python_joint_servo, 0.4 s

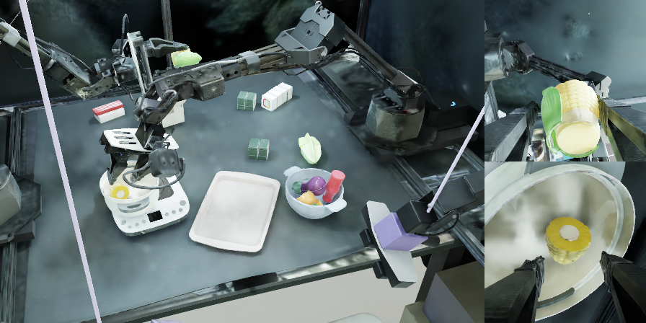R joints 6 48 -43 -6 56 -97, -55 196 88, 2 47 -88, -28 85 45, 40. L joints 24 2 49 23 -60 -103, 112 17 246, 6 -99 10, -1 10 99, 40. Camera -857 203 744, 74 -24 -62, -31 -95 0
right.servo_j([0.104, 0.837, -0.748, -0.098, 0.981, -1.687])
right.gripper.move(0.040)
left.servo_j([0.420, 0.038, 0.859, 0.403, -1.052, -1.803])
left.gripper.move(0.040)

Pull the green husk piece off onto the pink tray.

right.servo_j([0.078, 0.510, -0.418, -0.034, 0.950, -1.439])
left.gripper.move(0.000)
